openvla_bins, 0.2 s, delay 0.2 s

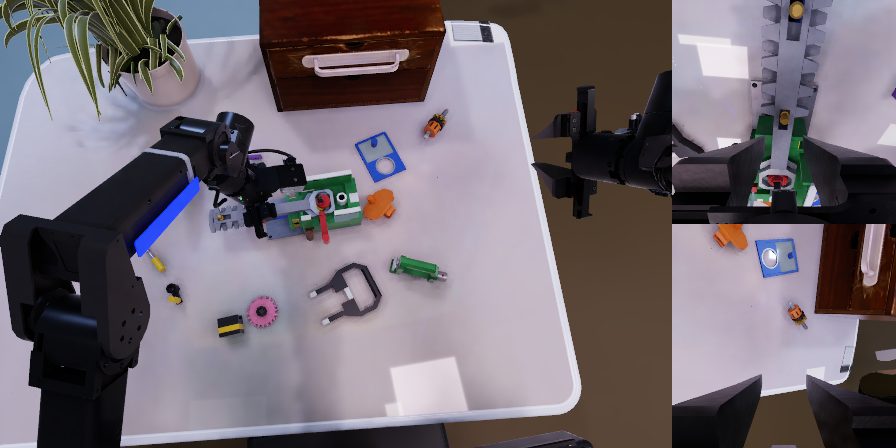R 305 -109 548, -22 -26 94, -16 -94 -30, 39. L -131 -39 715, 25 23 94, -25 -92 29, 38. Camera 759, -2 -30 -95

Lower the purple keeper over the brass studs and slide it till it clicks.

128 128 128 128 128 128 106 111 113 137 142 117 69 106
